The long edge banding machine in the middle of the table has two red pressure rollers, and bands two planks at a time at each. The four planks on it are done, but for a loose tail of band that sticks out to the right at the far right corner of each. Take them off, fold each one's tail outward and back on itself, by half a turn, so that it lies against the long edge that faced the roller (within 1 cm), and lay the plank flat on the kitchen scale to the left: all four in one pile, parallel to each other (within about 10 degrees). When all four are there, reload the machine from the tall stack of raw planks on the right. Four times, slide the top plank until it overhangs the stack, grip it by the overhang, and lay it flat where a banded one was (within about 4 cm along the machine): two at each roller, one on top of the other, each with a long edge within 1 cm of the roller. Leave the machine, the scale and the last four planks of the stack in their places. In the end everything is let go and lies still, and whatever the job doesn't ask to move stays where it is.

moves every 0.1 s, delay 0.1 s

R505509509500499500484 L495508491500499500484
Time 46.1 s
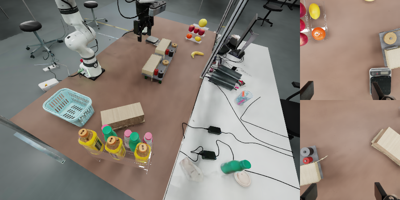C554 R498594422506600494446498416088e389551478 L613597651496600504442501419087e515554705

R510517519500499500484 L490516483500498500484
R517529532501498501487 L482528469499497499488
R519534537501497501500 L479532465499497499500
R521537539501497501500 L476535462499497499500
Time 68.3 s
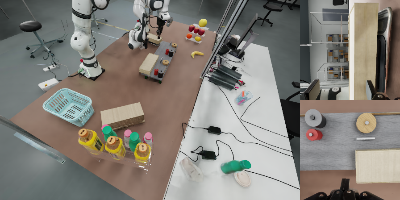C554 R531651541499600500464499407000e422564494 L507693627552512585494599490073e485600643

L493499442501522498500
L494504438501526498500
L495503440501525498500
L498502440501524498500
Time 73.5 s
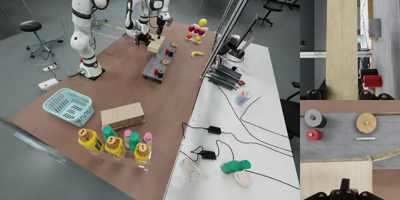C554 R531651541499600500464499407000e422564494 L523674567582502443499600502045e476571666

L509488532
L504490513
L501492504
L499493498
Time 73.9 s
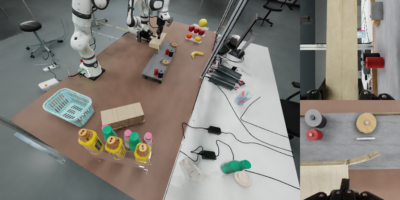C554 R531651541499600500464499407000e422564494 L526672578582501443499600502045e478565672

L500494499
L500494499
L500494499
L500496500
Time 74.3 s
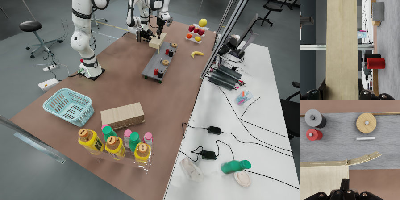C554 R531651541499600500464499407000e422564494 L526671577582501443500600501045e478565672

L500497500
L501498501
hold
hold
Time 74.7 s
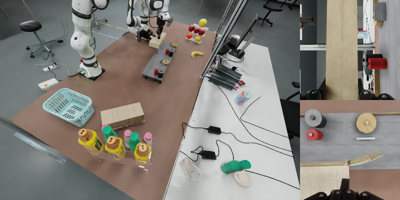C554 R531651541499600500464499407000e422564494 L526671577582500443500600500045e478565672

hold
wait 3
R496511491
R493521483
R490535475501499499500
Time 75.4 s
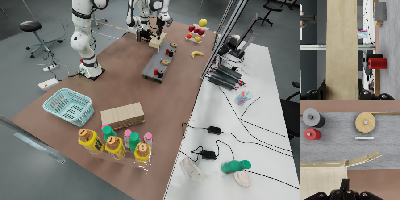C554 R530653538499600499464499407000e421564494 L526671578582500443501600500045e478565672

R490540474
R494543483
R500541494
R514526499
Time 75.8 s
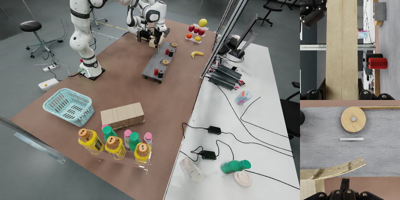C554 R527670530500600500465500406000e420563491 L526671578582500443501600500045e478565672

R525513494
R536501500
R539500509
R534501525
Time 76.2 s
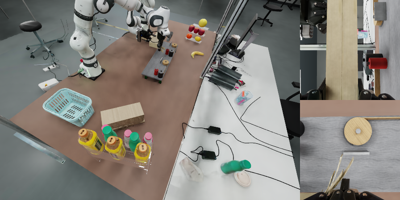C554 R537675530501600501465501406000e428569492 L526671578582500443501600500045e478565672

R527500533
R512499539
R504499537
R494500525
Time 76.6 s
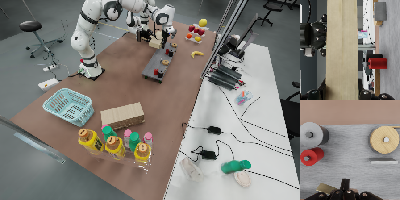C554 R545675544500600501465501406000e437579497 L526671578582500443501600500045e478565672

R490500516
R493500505
R498499501
R504491495
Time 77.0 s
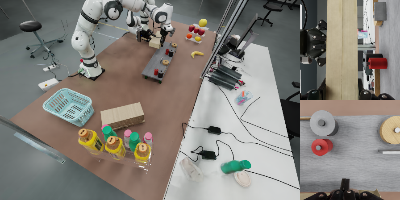C554 R543675550500600500465500406000e437579500 L526671578582500443501600500045e478565672

R506483493
R502466490
R495456491
R479457489
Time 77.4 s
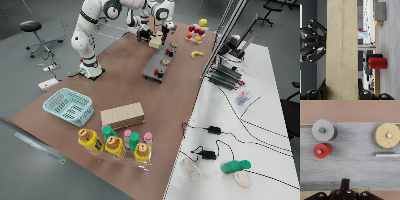C554 R544666547501600500465500406000e435577498 L526671578582500443501600500045e478565672

R468465486
R466479486
R473483489
R486494495
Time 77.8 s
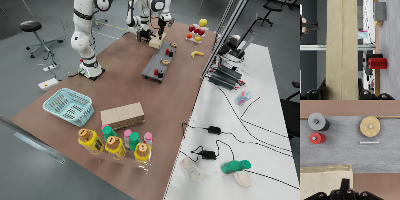C554 R533652541500600500465500406000e424566495 L526671578582500443501600500045e478565672

R496500499
R501502501
hold
hold
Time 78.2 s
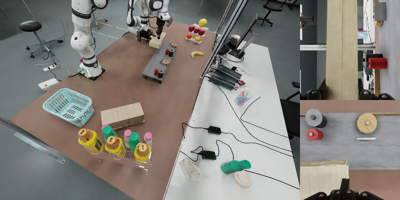C554 R531651541500600500465500406000e421564495 L526671578582500443501600500045e478565672

hold
hold
hold
R502502485497498499500 L497497509500493501490
R504503470495496498500 L495495519500485501490
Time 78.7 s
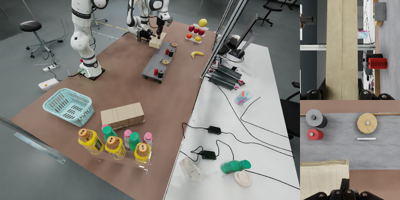C554 R531651540500600500466500406000e421564494 L526671578583500444500600500045e477565672

R505504448492493496500 L490491530500478500490
R505504438490490494500 L488492533499476500490
R504505432489490494500 L489496536500474500490
R503505433489490495500 L489497534500474500490
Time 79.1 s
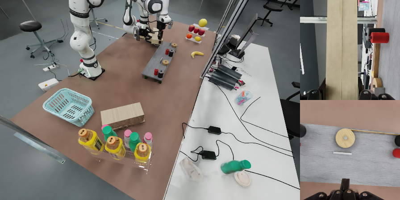C554 R533652518506599488476490403000e417561491 L523668591596501472499600499045e474566672

R502504433489489497500 L489498534500474500490
R501503433488488497500 L488499535500474500490
R498501434488488499500 L488503534500475501490
R496500434488488499500 L488505534500475501490
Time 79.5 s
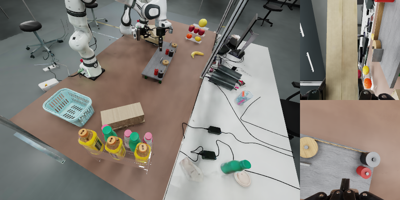C554 R533654490513595473492474404000e411557487 L519667606600502509498600498045e471571668

R494498433488488501500 L488510534500475500490
R493499433487488502500 L489514534500474500490
R491498434487488503500 L488520533500474500490
R491497436488487504500 L488521533500474500490
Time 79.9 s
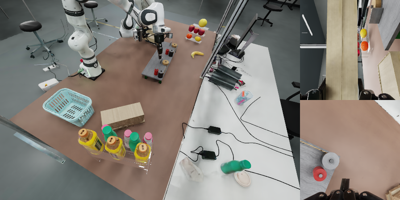C554 R531653462516590459510457410000e406555483 L514672621590504544497600497045e470578661

R487496435488487505500 L488523532500476500490
R486496435488487506500 L489526530500477500490
R485497436488487507500 L493529518500486499490
R483497436488486508500 L497530507500494499490
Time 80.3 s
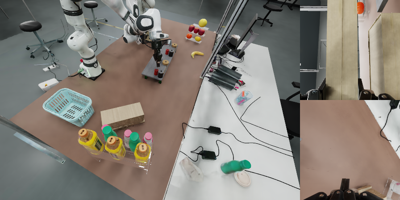C554 R525652434517583447531444423000e403554480 L510682634570505571497600496045e472586653

R481497437489486510500 L498525499
R479498438489486511500 L498517501
R478499438489486512500 L501506500
R477501439490486512500 L501502500
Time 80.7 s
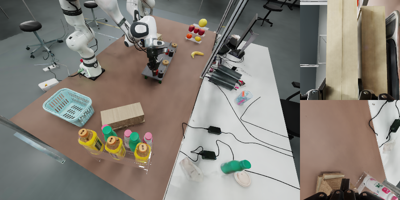C554 R516651407516576437554440441000e400554476 L510691634568505573497600496045e471592650

R475504440491485514500
R475504439491485515500
R473509442492485515500
R472511443492485516500
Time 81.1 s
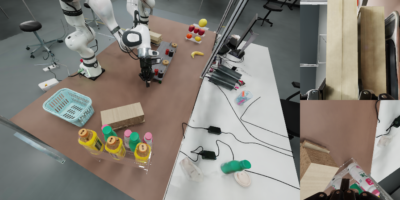C554 R505653382514570430577448463000e400554470 L510692634568505573497600496045e472593649

R470516444494485517500
R470519446494485517500
R469523448496485517500
R468526450496484518500
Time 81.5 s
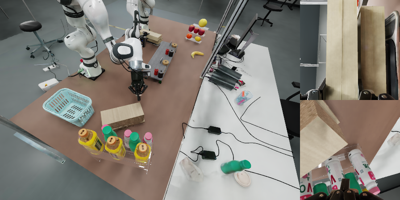C554 R491660359511567427594469486000e403557463 L510692634568505573497600496045e471593649

R468529453497485518500
R470530455497486517500
R477524466498489513500
R484516474499491509500
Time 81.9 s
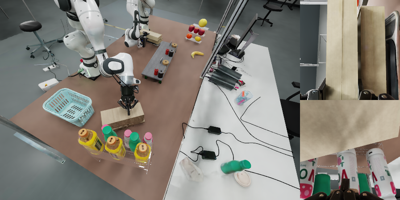C554 R477672340509567426600494507000e407562454 L510692634568505573497600496045e471593649

R494506489499495504500
R499501497
R502499502
hold
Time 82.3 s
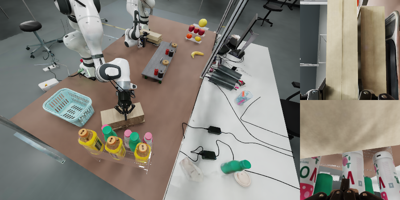C554 R474675335509567426599500513000e409564450 L510692634568505573497600496045e471593649

hold
hold
hold
L500500500500500500529
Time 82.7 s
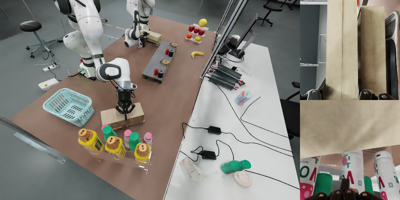C554 R474675335509567426599500513000e409564450 L510692634568505573497600496045e471593649

L500500500500500500529
L500500500500500500529
L500503499499501501521
L495503490499500500512
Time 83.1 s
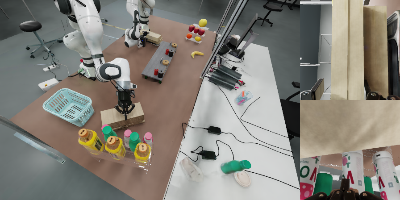C554 R474675335509567426599500513000e409564450 L510691634568504573498600496065e471593649

L490502482
L488504477
L488505480
L494500491500495501500
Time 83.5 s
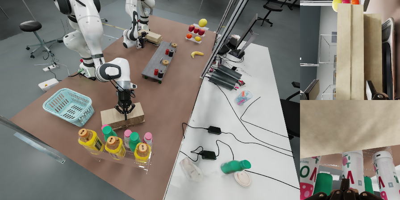C554 R474675335509567426599500513000e409564450 L506691628568504573498600496073e470597648

L498494499500490501500
L503490503500485501500
L502489502500483502500
L501492503500488501500
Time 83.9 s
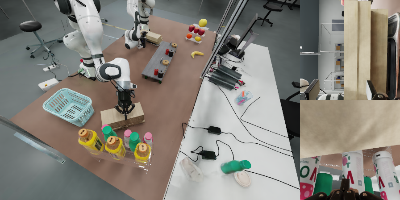C554 R474675335509567426599500513000e409564450 L506687627556504583498600496073e473599646

L501497505500493501500
L500502505
L500502503
L501502500
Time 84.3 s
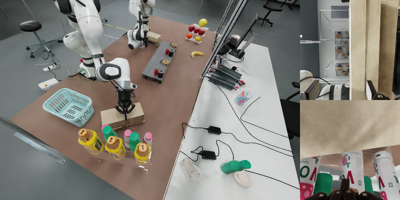C554 R474675335509567426599500513000e409564450 L506685628548504587497600497073e476600645

L500503501
L500504501
L500504501
L500503501
hold
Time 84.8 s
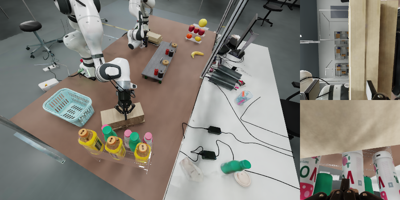C554 R474675335509567426599500513000e409564450 L506685628548505587497600496073e476599645

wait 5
L502500503
L504500507
L506500509
L504499506
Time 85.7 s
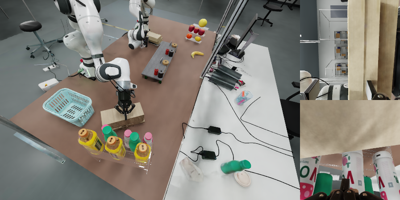C554 R474675335509567426599500513000e409564450 L507686630548505588497600496073e476599645

L503499505
L504500507
L506500510
L505500507
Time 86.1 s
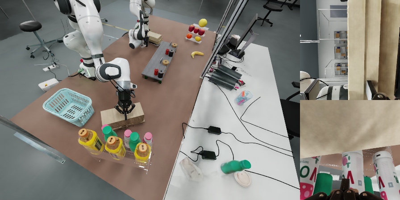C554 R474675335509567426599500513000e409564450 L508686633548505588497600496073e477596646

L505499506
L505499506
L506499508
L506499507
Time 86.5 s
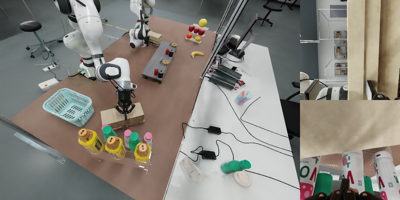C554 R474675335509567426599500513000e409564450 L509686635548505588497600496073e477594647

L505499506
L505500506
L505500507
L506500506
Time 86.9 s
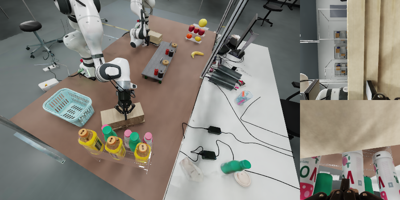C554 R474675335509567426599500513000e409564450 L511686638548505588497600496073e478593648

L504499504
L503499501
L502499500
L502499500
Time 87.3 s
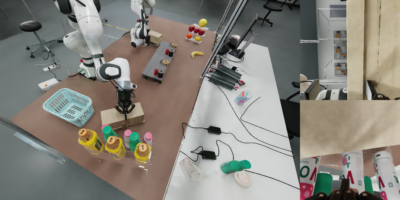C554 R474675335509567426599500513000e409564450 L511686639548505588497600496073e478592648

L502499500
L502499500
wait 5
R500508500 L495498491
R501516499 L490496481
R502525498 L489480480
